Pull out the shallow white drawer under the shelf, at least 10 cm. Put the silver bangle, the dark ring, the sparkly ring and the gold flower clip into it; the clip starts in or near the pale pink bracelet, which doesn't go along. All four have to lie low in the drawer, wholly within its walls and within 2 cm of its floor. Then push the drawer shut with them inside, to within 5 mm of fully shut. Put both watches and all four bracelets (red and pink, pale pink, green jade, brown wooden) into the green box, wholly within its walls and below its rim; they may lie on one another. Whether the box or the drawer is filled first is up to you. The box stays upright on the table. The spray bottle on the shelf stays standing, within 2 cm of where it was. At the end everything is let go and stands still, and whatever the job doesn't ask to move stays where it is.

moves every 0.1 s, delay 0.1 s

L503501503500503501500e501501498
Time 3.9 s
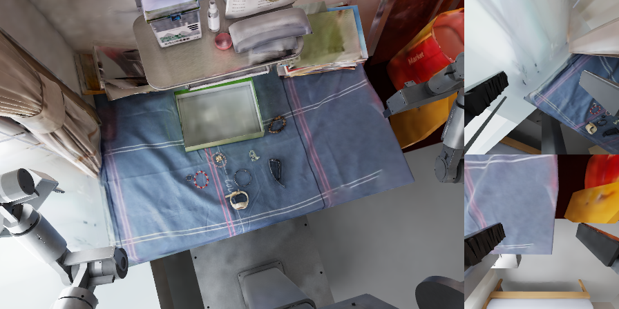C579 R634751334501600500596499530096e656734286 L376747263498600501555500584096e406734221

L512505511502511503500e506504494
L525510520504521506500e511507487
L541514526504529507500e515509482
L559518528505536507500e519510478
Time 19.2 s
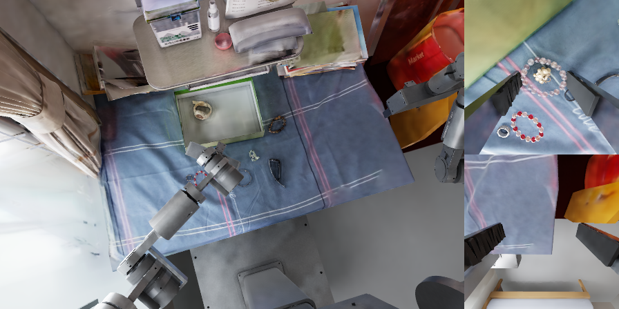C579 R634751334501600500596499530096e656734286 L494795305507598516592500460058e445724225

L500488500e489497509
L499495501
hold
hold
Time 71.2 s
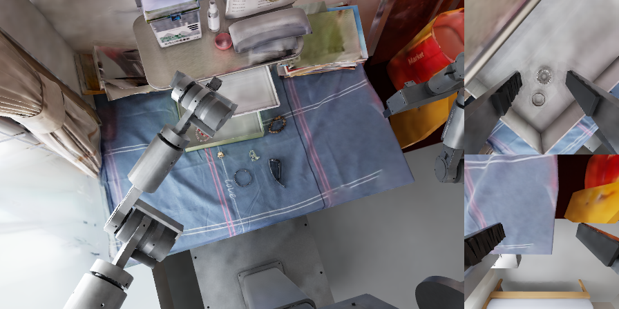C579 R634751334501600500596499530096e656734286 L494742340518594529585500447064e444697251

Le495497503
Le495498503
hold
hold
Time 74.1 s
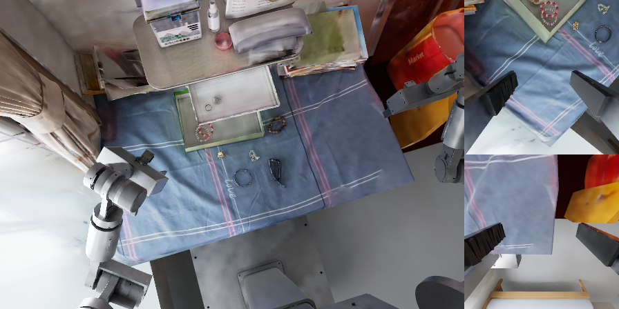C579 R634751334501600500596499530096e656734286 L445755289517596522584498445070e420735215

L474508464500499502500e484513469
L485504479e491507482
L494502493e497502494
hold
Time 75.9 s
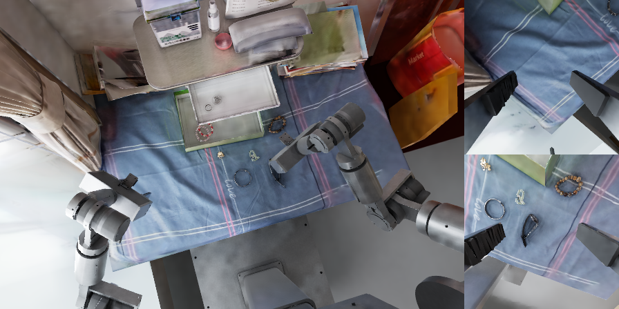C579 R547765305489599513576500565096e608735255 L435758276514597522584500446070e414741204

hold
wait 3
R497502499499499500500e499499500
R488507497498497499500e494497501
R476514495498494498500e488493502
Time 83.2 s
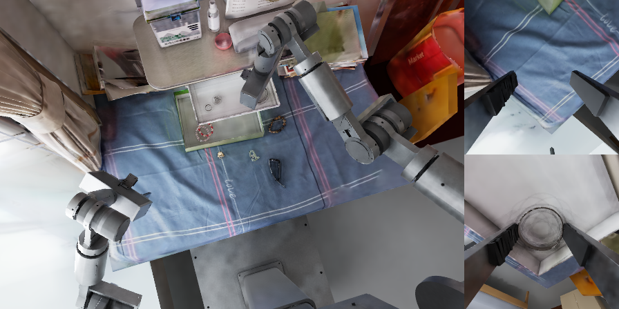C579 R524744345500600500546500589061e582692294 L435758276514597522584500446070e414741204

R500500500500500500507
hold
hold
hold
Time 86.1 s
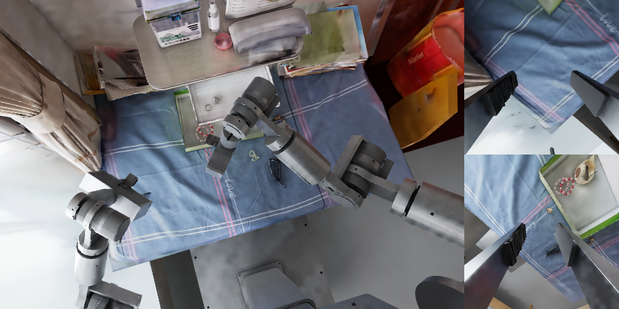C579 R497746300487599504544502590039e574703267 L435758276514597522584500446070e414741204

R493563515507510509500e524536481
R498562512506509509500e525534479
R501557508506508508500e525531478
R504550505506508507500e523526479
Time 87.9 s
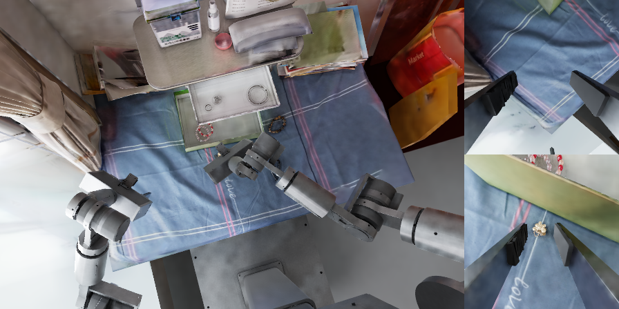C579 R495791309476591534582500557035e588723249 L435758276514597522584500446070e414741204

R501508503501503500500
R500507501500503500500
R500507500500502500500
R499506500500502500500
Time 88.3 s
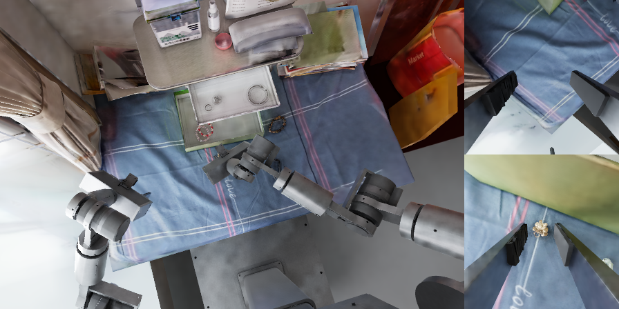C579 R495795309478591536585500553035e588723252 L435758276514597522584500446070e414741204

R500505500500502500500e500499508
R500502500e502501509
R501501502500500500465
R500500501500500500465
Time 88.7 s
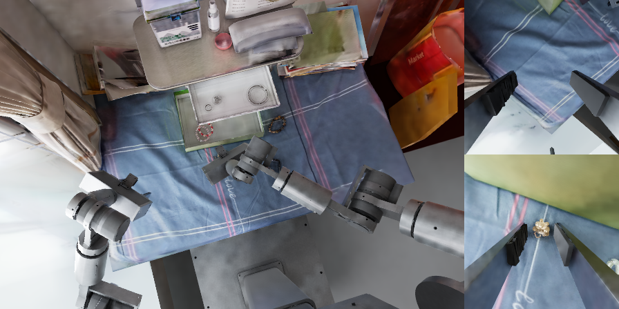C579 R495796309478591536586500551027e588723254 L435758276514597522584500446070e414741204

R500500500500500499482
R500500500500500500482
R500500500500500500482
R501495500
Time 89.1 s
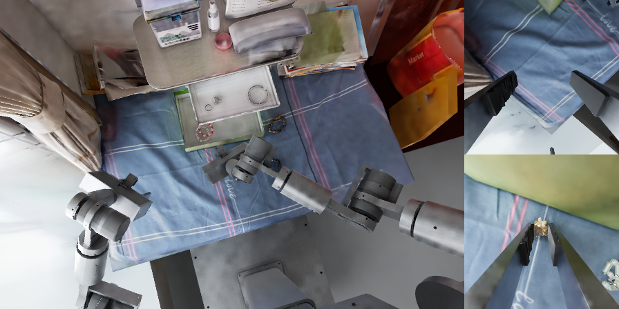C579 R495796309478591536586500551019e588723254 L435758276514597522584500446070e414741204

R500488500
R499486500
R499490500
R499497500
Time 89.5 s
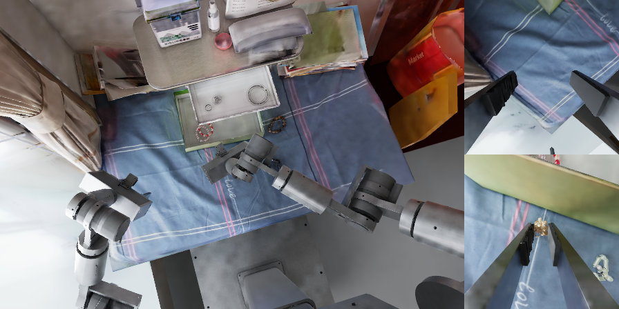C579 R495792309479591536586500551019e588723254 L435758276514597522584500446070e414741204

Re503501505
Re503502505
hold
hold
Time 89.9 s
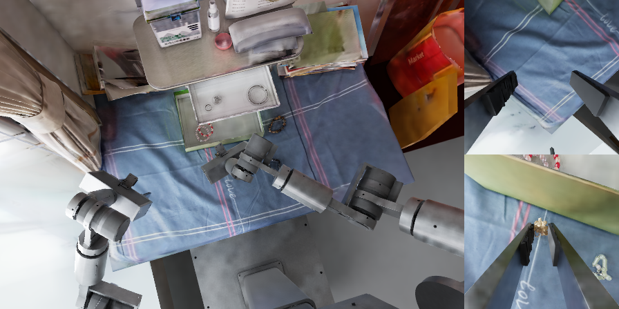C579 R495792309479591536586500551018e588723255 L435758276514597522584500446070e414741204

hold
hold
hold
hold
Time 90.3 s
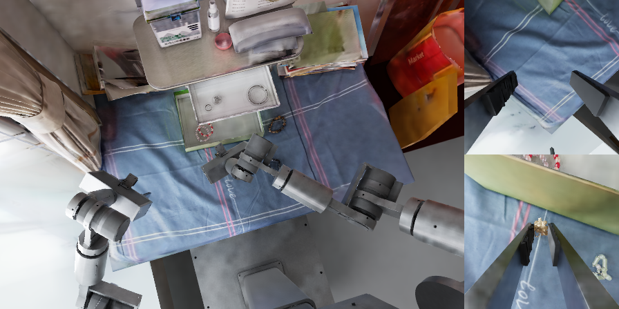C579 R495792309479591536586500551018e588723255 L435758276514597522584500446070e414741204

R499491501e499499500
R495469502499502501490e494495502
R492443503499504502490e489489504
R492423502499505503490e484484505
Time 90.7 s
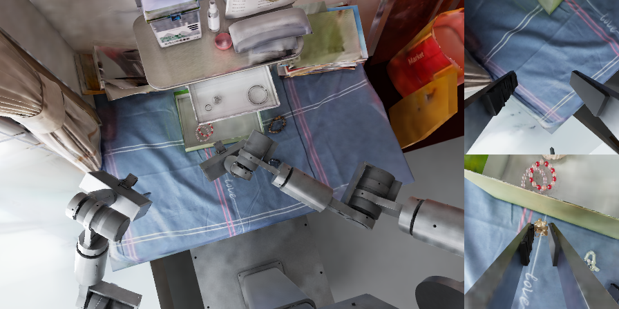C579 R494782309479591536587501549018e586721256 L435758276514597522584500446070e414741204

R496412498497506504490e482481505
R502409494496506505490e481479505
R507414490497505505490e483480504
R511427487497504504490e485481503
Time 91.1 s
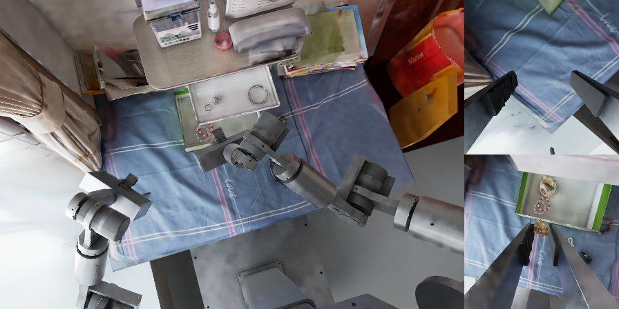C579 R495744307478592533591508541019e578713258 L435758276514597522584500446070e414741204

R511446487497502503490e488485502
R506469492498501502490e493491501
R501488497e498497501
R500498499
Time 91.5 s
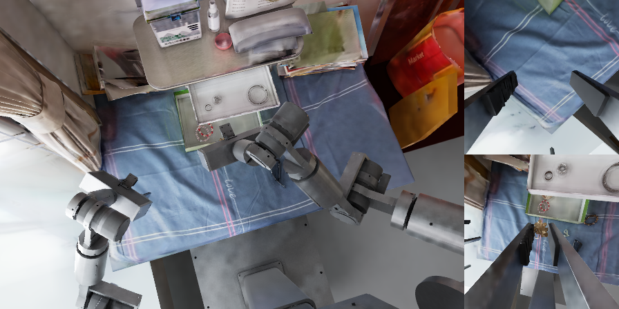C579 R499725303475592530592512537019e574707259 L435758276514597522584500446070e414741204

hold
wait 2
R499509520502497499490e504501511
R500529564507491495490e512502535
R507541593509488492490e519500550
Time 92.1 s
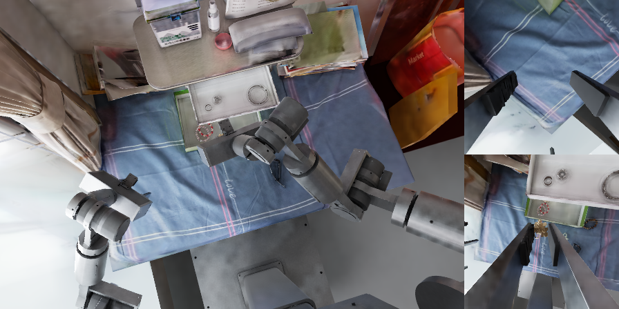C579 R498728311475591532590510542018e576708263 L435758276514597522584500446070e414741204

R511532576506492493490e516498540
R508514532502498497490e507498517
R502501505
hold
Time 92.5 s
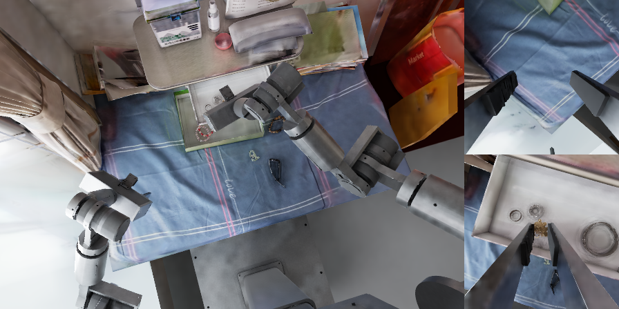C579 R501738335478590537586500551018e581708276 L435758276514597522584500446070e414741204

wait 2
R500504500
R500508500
R500508500
R500507500
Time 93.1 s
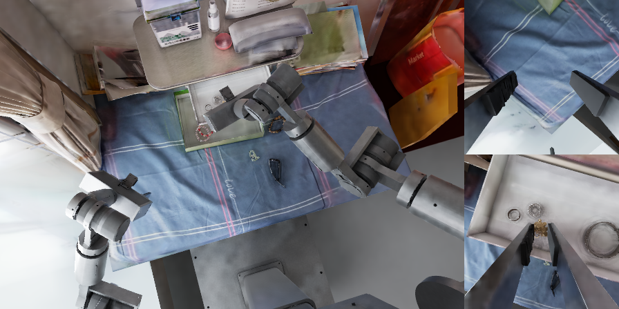C579 R501740335478590537586500551018e581708276 L435758276514597522584500446070e414741204

R500506500
R501506500e504501506
R501504500e504500507
R501501501500500499515
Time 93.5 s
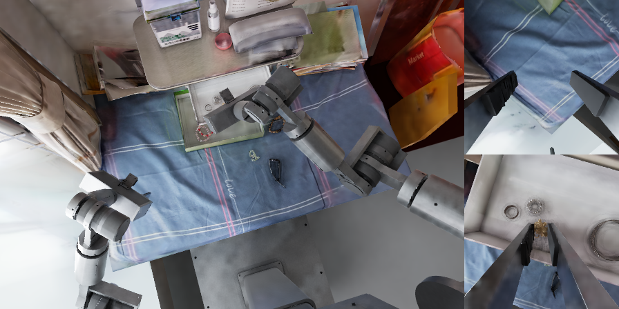C579 R501743335478590536586500551018e583709276 L435758276514597522584500446070e414741204

R500500500500500500515
R499499500500500500505
hold
hold
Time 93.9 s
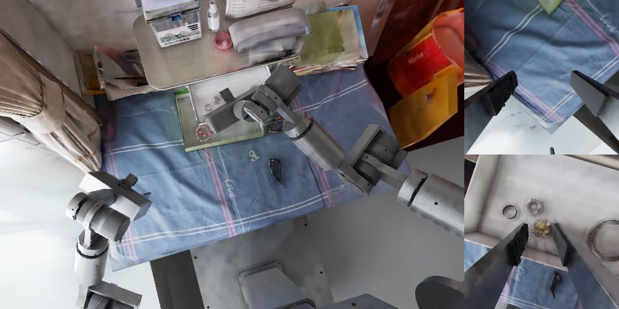C579 R501743335479591536586500551033e583709277 L435758276514597522584500446070e414741204

hold
R500494500
R500488500
R500486500
R500490500
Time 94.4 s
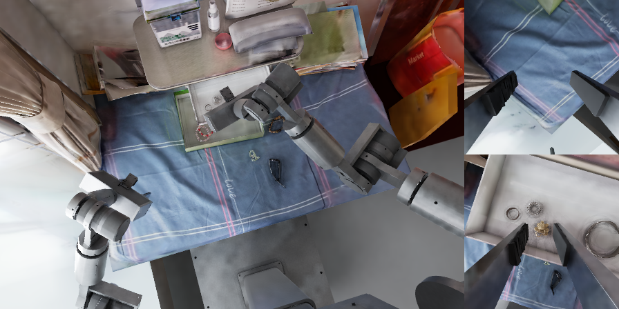C579 R501740335479591536586500551032e582708278 L435758276514597522584500446070e414741204

R499496501
hold
hold
hold
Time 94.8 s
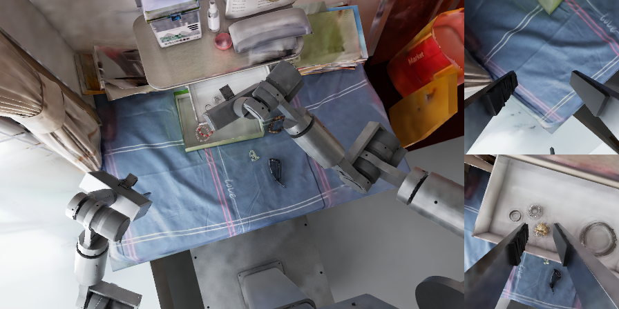C579 R501738335479591536586500551032e582708277 L435758276514597522584500446070e414741204

R503500498502502500500e502505496
R512499494506506501500e506515485
R522497487510511502500e511526473
R529494479512514504500e514531466
R531490475512514506500e517531464
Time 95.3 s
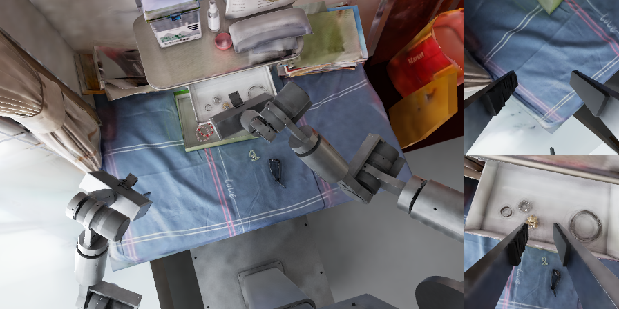C579 R508736331482585550592497539032e585715270 L435758276514597522584500446070e414741204

R527489476510512507500e515524468
R517493483506508505500e509514479
R507499493501503501500e503505492
R501500498
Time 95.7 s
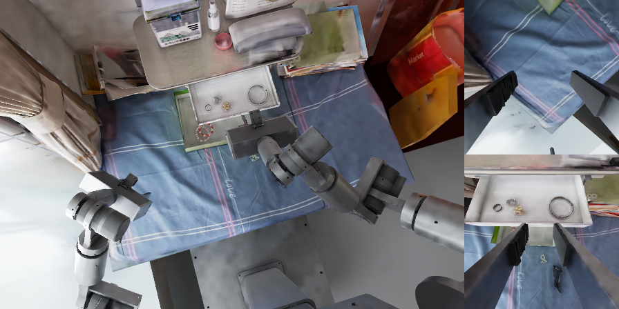C579 R518732323485577562597500524032e590724259 L435758276514597522584500446070e414741204

hold
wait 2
R500506501
R500512501
R500514500
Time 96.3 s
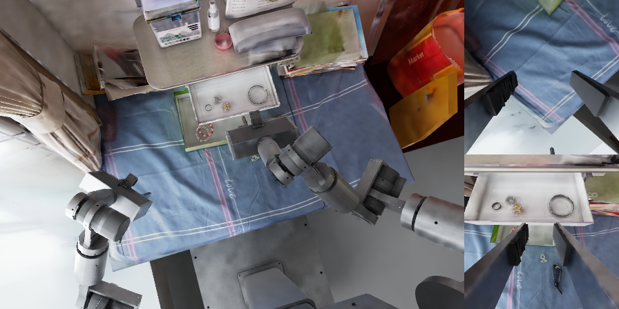C579 R518734323485577562597500524032e590724259 L435758276514597522584500446070e414741204

R500514500e510506508
R500514500e510506510
R501513502
R501514501
